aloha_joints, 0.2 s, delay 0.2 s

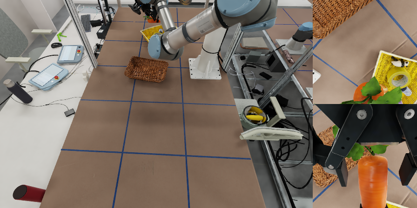R joints 42 -62 131 -102 110 22, 428 -179 343, 25 23 -94, 70 -72 0, 30. L joints -43 -166 -75 -75 -143 -108, 461 -146 375, -30 -30 -90, 70 -72 0, 72. Camera 374 1117 1003, 3 -58 -82, -100 -4 -1
[-0.751, -2.904, -1.308, -1.311, -2.490, -1.883, 0.82, 0.730, -1.075, 2.278, -1.774, 1.928, 0.388, 0.34]

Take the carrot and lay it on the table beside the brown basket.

[-0.738, -2.893, -1.301, -1.337, -2.479, -1.898, 0.82, 0.730, -1.075, 2.278, -1.774, 1.928, 0.388, 0.00]
